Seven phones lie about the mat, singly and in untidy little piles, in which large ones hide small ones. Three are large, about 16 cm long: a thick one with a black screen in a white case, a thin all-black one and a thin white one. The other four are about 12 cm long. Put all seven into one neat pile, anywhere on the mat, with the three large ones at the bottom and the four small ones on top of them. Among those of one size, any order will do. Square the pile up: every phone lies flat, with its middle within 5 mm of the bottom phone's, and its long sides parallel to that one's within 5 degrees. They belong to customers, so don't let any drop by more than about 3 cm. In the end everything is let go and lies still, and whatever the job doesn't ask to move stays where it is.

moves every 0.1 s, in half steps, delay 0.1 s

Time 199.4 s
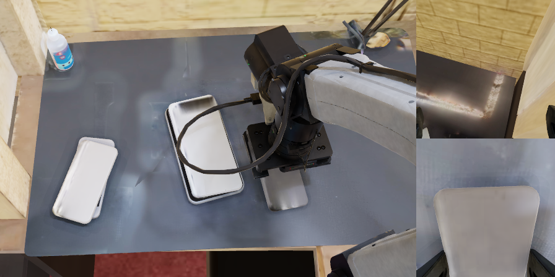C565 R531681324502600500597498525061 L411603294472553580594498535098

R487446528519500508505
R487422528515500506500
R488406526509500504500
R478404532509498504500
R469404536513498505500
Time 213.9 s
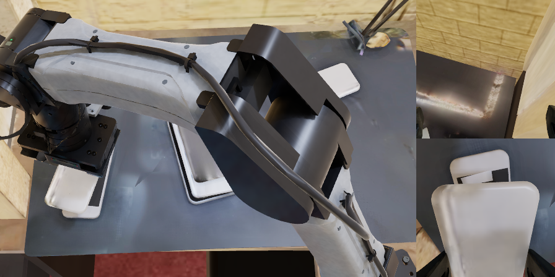C565 R463666320499600494598500478058 L411603294472553580594498535098

R561464529505478503500
R582478527502480499500
R589484525501478496500
R598480527500476498500
R600482529502476499500
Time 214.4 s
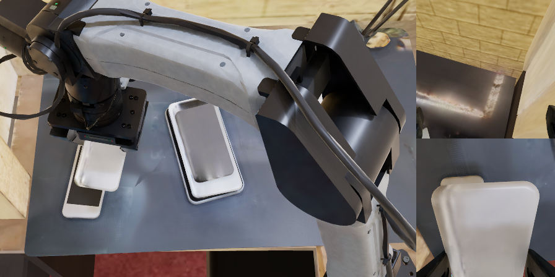C565 R473659326497600496599502489058 L411603294472553580594498535098

R601490526502474499500
R599498525502474499500
R599504523502472499500
R596504527504472499500
R588504520504472499500
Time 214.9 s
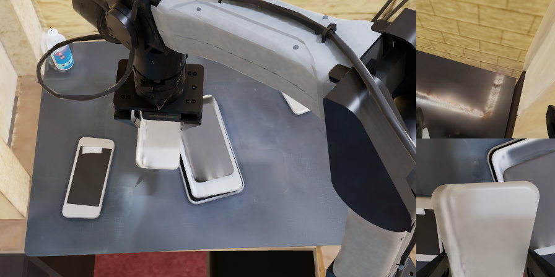C565 R491659332499600497600501500058 L411603294472553580594498535098

R573510515504470499500
R561518510502466499500
R544534498497464497500
R529542488493464494500
R519540482491470494500
